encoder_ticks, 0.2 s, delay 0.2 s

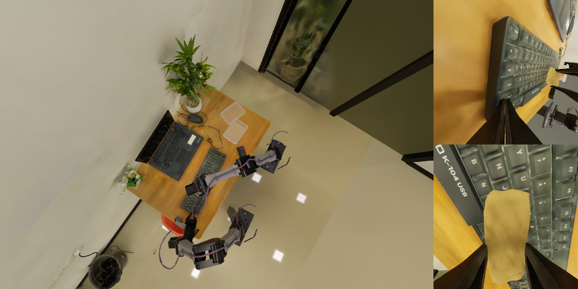R joints 50 142 124 -76 1 -24, 299 104 49, -3 -7 -100, 96 -26 -1, 42. L joints 38 119 62 -52 47 32, 287 317 30, 27 -72 -64, 13 -64 76, 0. Camera 259 74 1307, 8 -17 -98, -89 -46 1
2621,3667,3461,1186,2064,1770,42,2476,3402,2750,1452,2582,2409,0

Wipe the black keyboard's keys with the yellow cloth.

2590,3460,3207,1301,2057,1744,34,2459,3393,2792,1377,2540,2532,0
